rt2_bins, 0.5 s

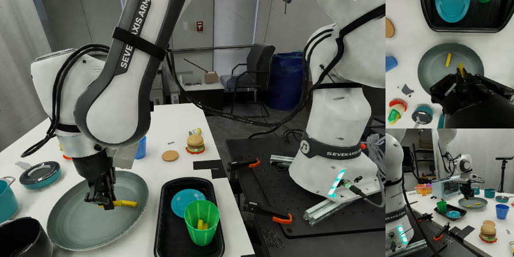R 560 41 72, 0 -1 -100, -1 100 -1, 12. Camera 365 380 449, -5 -88 -48, -100 8 -4

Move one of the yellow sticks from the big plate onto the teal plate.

0 80 118 132 127 129 89 254
